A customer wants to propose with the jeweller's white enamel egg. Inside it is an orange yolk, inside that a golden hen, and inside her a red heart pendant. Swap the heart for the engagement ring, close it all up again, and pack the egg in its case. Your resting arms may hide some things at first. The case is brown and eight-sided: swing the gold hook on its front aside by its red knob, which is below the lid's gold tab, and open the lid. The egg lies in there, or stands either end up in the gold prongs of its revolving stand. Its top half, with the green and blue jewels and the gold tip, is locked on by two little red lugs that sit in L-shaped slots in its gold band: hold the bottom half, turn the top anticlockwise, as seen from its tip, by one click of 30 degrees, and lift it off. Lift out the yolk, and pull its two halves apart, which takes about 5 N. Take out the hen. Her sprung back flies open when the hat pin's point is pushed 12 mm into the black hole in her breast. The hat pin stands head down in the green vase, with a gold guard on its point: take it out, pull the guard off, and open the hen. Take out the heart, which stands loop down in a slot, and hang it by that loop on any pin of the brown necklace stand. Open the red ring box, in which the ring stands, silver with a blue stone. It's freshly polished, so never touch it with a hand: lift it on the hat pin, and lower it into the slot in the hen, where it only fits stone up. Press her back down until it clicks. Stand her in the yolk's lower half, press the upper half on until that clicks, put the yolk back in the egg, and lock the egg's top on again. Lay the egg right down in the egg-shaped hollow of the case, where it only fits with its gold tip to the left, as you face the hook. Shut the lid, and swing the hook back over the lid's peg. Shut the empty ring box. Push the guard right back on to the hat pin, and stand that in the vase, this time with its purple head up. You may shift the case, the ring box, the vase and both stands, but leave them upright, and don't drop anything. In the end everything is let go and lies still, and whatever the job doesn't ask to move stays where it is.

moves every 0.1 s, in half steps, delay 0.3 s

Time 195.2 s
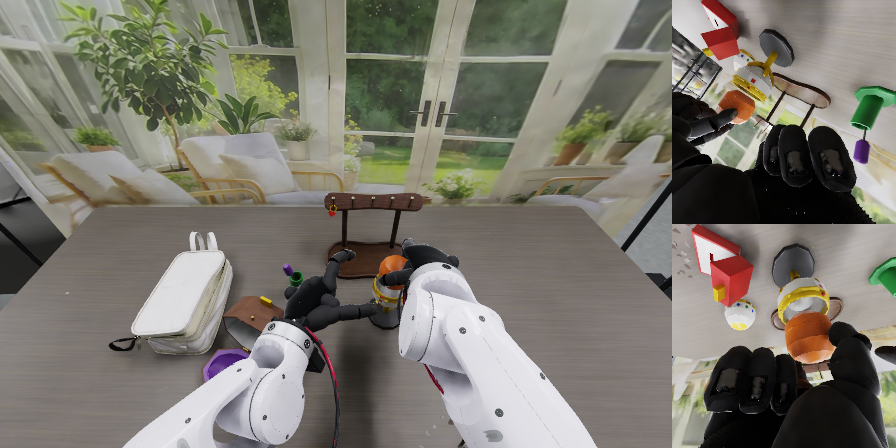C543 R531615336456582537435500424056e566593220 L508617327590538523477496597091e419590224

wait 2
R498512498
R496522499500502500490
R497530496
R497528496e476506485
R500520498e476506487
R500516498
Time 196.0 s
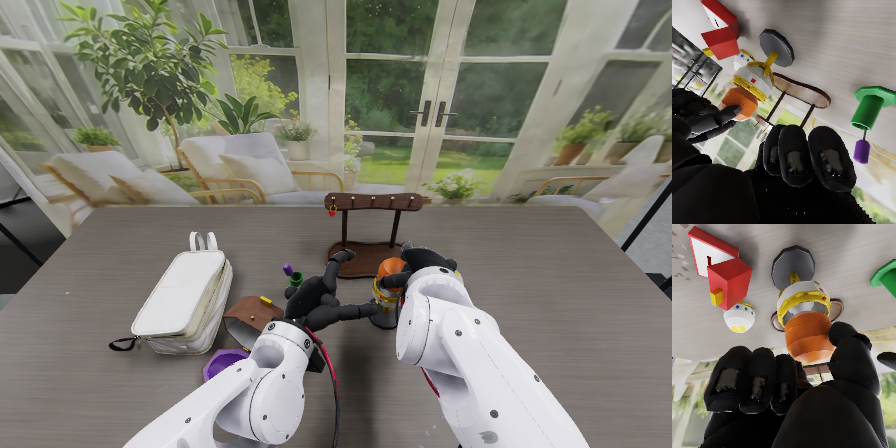C543 R530617336456582538435500424056e564593219 L508617327590538523477496597091e419590224

R502514500
R502516500
R502516500
R500516498
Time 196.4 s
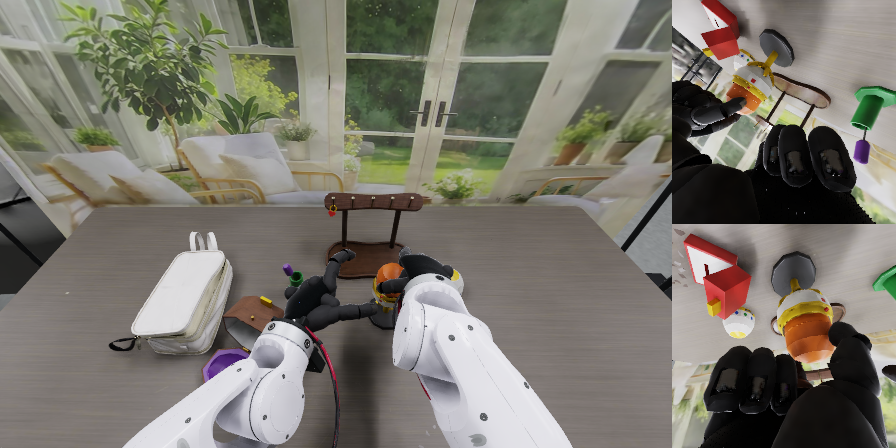C543 R530621336456582538435500424056e561594217 L508617327590538523477496597091e419590224

R500514498e485502494
R500508498498502500525e487502496
R502504500498502500525
R502504500500500500521
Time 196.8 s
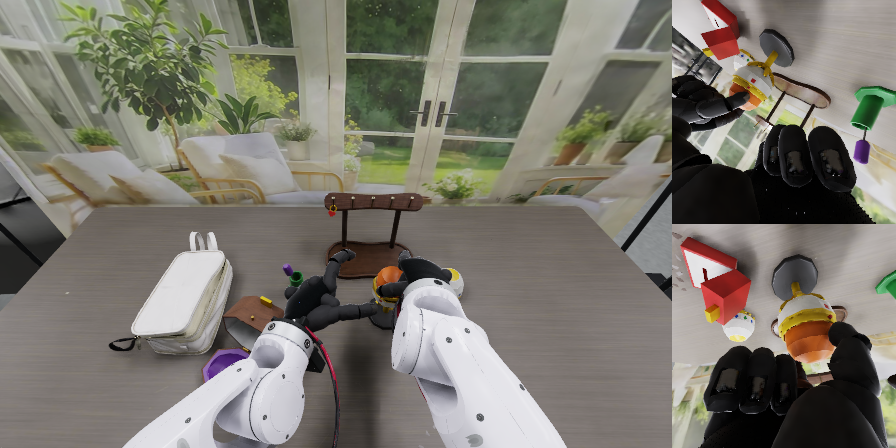C543 R530623336457582537435500424056e561594216 L508617327590538523477496597091e419590224

hold
hold
R502504498
hold
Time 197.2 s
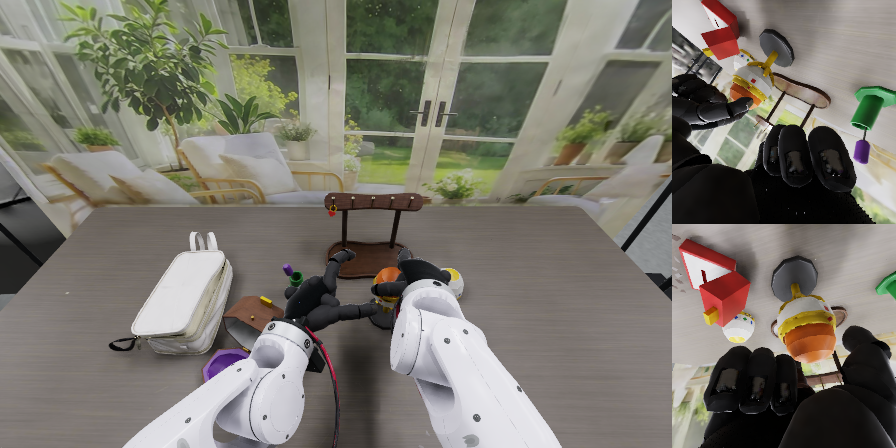C543 R530623336456582538435500424075e559594216 L508617327590538523477496597091e419590224

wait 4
R505472495 L496492503499496496500
R511446490 L493484505499492494500
R517434494 L494488503499494496500
R522440495502498502500 L498494500
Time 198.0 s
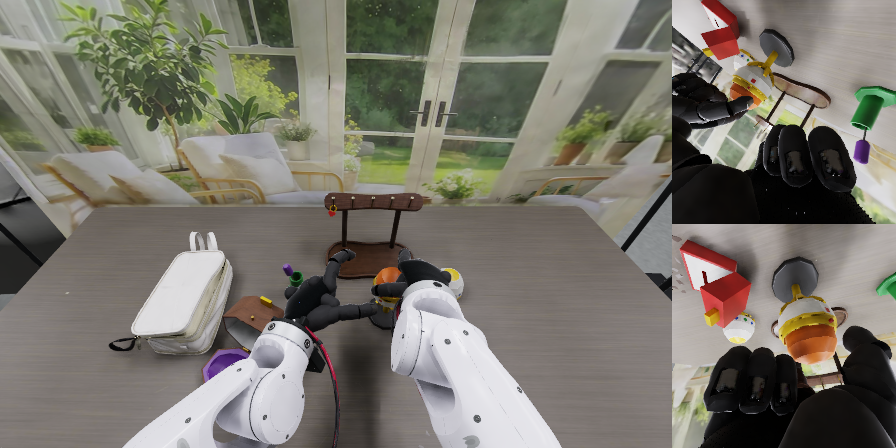C543 R531623335457582537434499424076e561594216 L507617327590537524476497597091e419590224

R543474506502494502516
R561502518505490503516
R567518515502494502508
R565526515500494500500
